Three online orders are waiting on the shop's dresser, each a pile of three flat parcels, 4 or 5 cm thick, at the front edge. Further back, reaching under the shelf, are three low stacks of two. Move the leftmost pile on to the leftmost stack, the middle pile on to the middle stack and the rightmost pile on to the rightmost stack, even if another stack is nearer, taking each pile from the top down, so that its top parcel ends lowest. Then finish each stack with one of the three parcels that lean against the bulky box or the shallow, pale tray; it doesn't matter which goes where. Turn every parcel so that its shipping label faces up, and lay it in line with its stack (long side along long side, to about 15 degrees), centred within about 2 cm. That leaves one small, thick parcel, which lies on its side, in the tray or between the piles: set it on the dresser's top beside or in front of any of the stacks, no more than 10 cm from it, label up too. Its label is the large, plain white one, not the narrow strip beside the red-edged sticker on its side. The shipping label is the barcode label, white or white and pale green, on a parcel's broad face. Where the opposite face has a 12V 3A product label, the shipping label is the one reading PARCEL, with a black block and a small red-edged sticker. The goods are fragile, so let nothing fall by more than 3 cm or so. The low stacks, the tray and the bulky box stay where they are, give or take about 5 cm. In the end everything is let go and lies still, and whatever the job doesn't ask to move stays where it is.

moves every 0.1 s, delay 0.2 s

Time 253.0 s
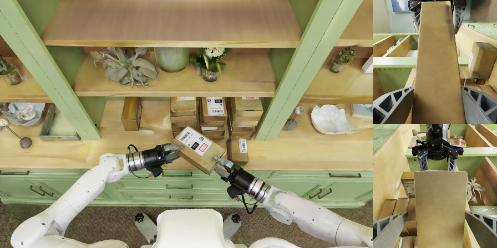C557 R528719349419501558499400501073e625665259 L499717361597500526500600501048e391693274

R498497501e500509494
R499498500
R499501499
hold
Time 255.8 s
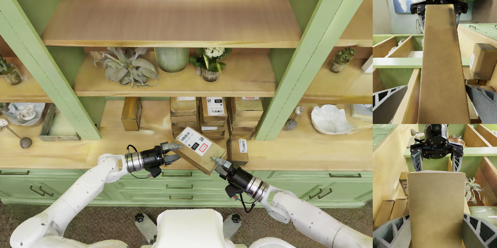C557 R527718350419500558500400500048e625670255 L495717360597499525501600501075e390691272

R511490504501502500490 L477503490499493502500
R522481508502505500490 L479503489499489503500
R520487505502503497490 L485504487498491502500
R522488504502505498490 L483502488498488502500
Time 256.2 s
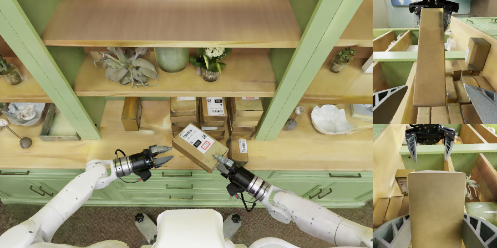C557 R531713352421497561502400498048e625660261 L485717357593502536498600500075e385683264

R527482508503508500490 L479501488498484503500
R520487506502506499490 L485502488497490503500
R518490505501507499490e492478505 L484503488497489502500
R522488507501511500490e491478505 L477502490498483502500
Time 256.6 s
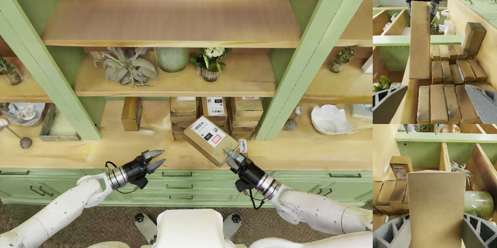C557 R541707355427496569501400495048e621644268 L477717354584506554495600498075e382668255

R520491507501515500490 L487504488497490502500
R516494506500517500490 L497503493497498501500e501487500
R505497508499518501490
R497498511499519501490
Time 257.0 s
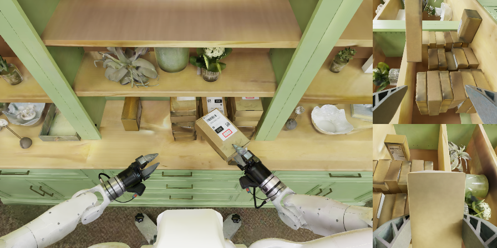C557 R549705358442496581499400495048e620642268 L473718351577509563493600494075e382660252

R488498516499517502490
R483497519499514503490e516569480
R483494524500513503490e507616448
R487493526500512503490
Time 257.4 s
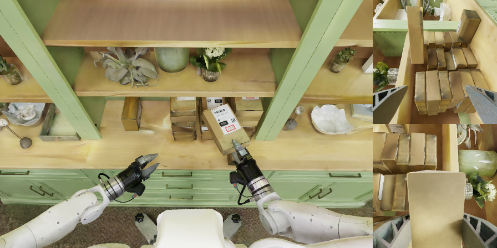C557 R545706364463498593498400497048e622659262 L472718351577509563493600494075e382659252

R488491533500513504490e473616478
R485487535501512504490e465591510
R484487534501509503490
R485490533501508501490
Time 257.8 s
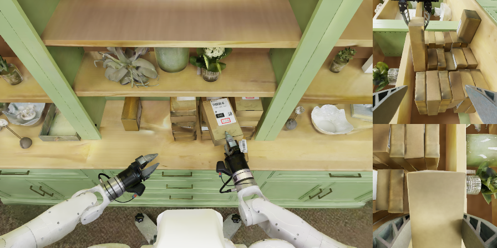C557 R540705375479500598499400500048e618695254 L472718351577509563493600494075e382659252

R486492534500507501490
R486493534499506501490e464533532
R489493535498506500490e463530529
R492495534497506501490
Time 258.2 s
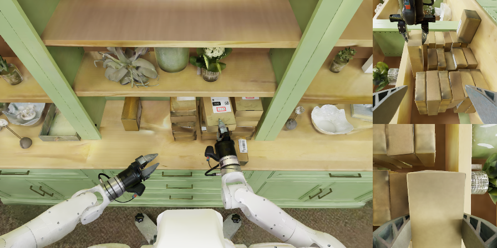C557 R535703388489501599499400501048e606712266 L472718351577509563493600494075e382659252

R496494522499503500490
R497496519499502500490e480511512
R498499521497502499490e476513511
R500499518497503501490
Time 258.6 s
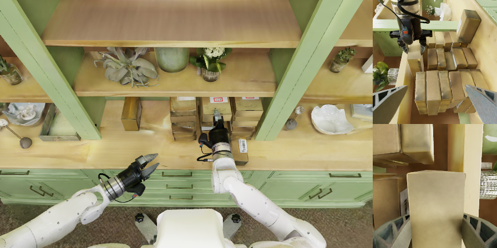C557 R533703398494505600499400505048e595719276 L472718351577509563493600494075e382659252

R502497515498502500490
R502498514498501500490
R501498513498501500490e485506505
R501498510e484509502
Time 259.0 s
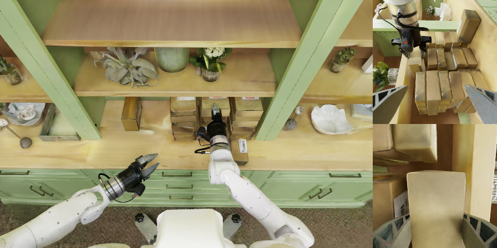C557 R533703404496509600499400509048e589722279 L472718351577509563493600494075e382659252

R502502507
R503505505499501500490
R501505504
R501504504
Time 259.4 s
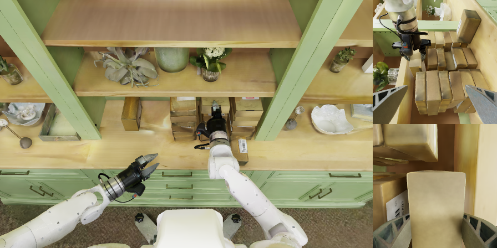C557 R533704407497511599499401511048e586723280 L472718351577509563493600494075e382659252

R500504505499500500490e491506498
R500503503e490506498
R502502501
R502501501
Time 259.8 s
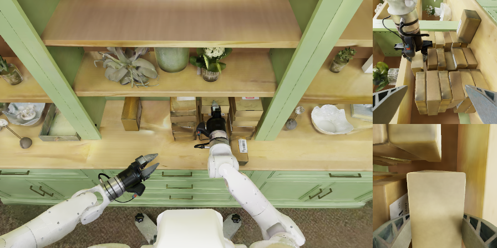C557 R532705409497511599499401511048e584724280 L472718351577509563493600494075e382659252

hold
hold
hold
R500502501495500500514
R500503501490500500514
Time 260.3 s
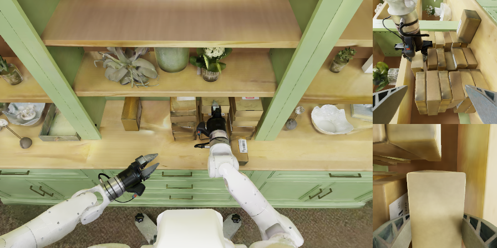C557 R533705409497511599500401511048e583724281 L472718351577509563493600494075e382659252

R500505501488500500512
R500497502490500500500
R500496493495500500500
R500495485e499504493
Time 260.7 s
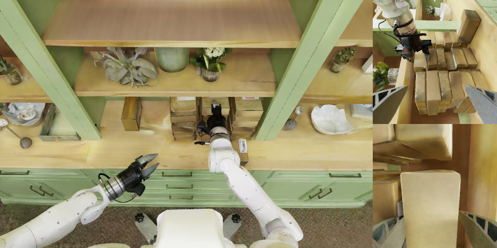C557 R533708409497527596499404527060e583723284 L472718351577509563493600494075e382659252

R499500479e499508486
R499502478
R500500479
R500500479
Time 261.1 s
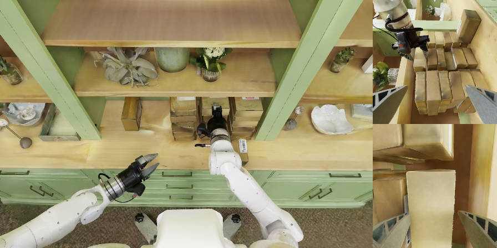C557 R533706402497528596499404528060e584723283 L472718351577509563493600494075e382659252

R499493484e498504493
R498487488e494503500
R504497483500495501500
R508511475500490500500
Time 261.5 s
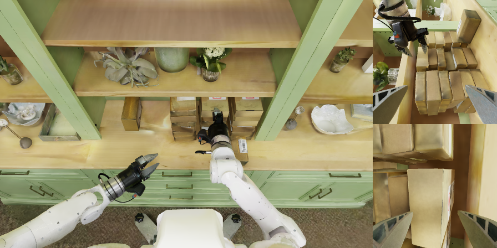C557 R533703395496527596499404527061e588724275 L472718351577509563493600494075e382659252

R513520475499491499500
R513521474499491500500
R513523472499489500500
R515525470499489499500
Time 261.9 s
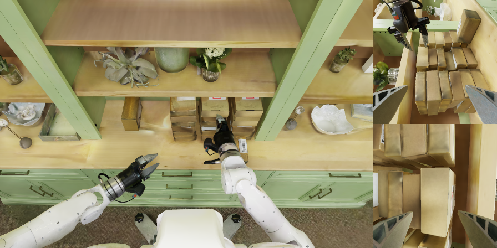C557 R536708387483527595496404527061e595722263 L472718351577509563493600494075e382659252

R512518480499494499500
R511518480499493499500
R510519475499489500500
R515524472498490499500
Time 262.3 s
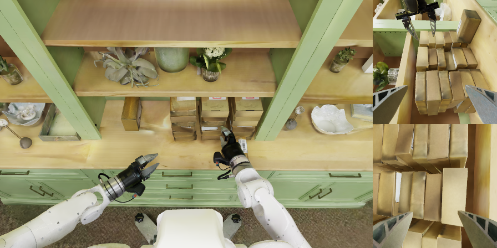C557 R539714378470526592492404525061e603716245 L472718351577509563493600494075e382659252

R513519481499494499500
R511517484499495500500
R508514484499495500500
R508514486498496499500
